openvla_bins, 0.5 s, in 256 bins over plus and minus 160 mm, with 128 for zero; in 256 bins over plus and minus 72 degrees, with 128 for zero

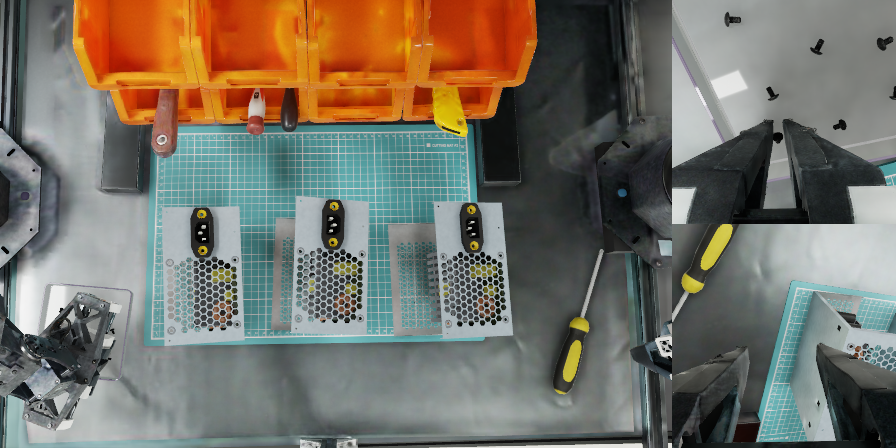R 310 118 568, -36 30 88, -88 20 -43, 39. L -302 172 765, 1 18 98, 34 -92 17, 5. Camera 806, 2 -16 -99

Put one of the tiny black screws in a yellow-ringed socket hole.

128 128 128 128 128 128 179 130 123 98 125 127 124 9
